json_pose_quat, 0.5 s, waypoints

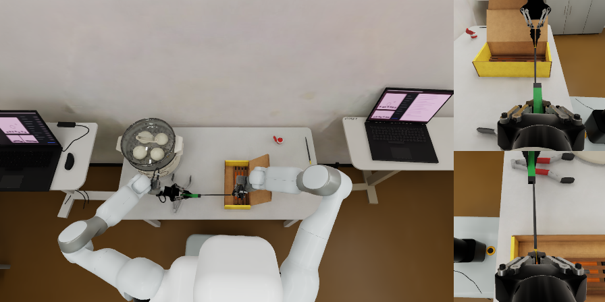R 421 -37 110, -1 37 -93, 100 3 0, 5. L 408 187 104, 3 -79 -61, -100 -3 0, 18. Camera 58 -16 1413, 43 1 -90, 3 -100 0
{"right": {"position": [0.421, -0.037, 0.110], "rotation": [0.136, -0.682, -0.706, -0.133], "gripper": 0.005}, "left": {"position": [0.408, 0.187, 0.104], "rotation": [0.307, 0.646, -0.623, 0.317], "gripper": 0.018}}

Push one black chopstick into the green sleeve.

{"right": {"position": [0.418, 0.024, 0.109], "rotation": [0.137, -0.682, -0.707, -0.131], "gripper": 0.000}, "left": {"position": [0.409, 0.187, 0.104], "rotation": [0.306, 0.645, -0.624, 0.317], "gripper": 0.000}}
